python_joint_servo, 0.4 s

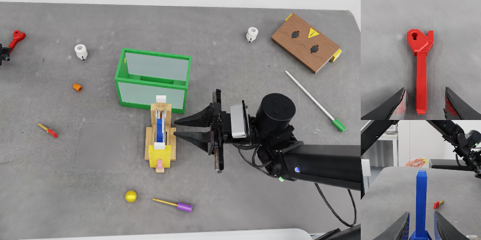R joints 23 91 29 59 -64 -8, 257 -34 173, 6 100 -1, 100 -6 3, 19. L joints 23 136 103 -17 31 30, 580 442 35, 69 -27 -67, -35 -94 2, 32. Camera 1 4 704, 46 -7 -89, -4 -100 5
right.servo_j([0.397, 1.581, 0.509, 1.023, -1.125, -0.132])
right.gripper.move(0.019)
left.servo_j([0.400, 2.372, 1.800, -0.295, 0.547, 0.529])
left.gripper.move(0.032)

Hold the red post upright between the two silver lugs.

left.servo_j([0.375, 2.441, 1.871, -0.278, 0.508, 0.490])
left.gripper.move(0.033)
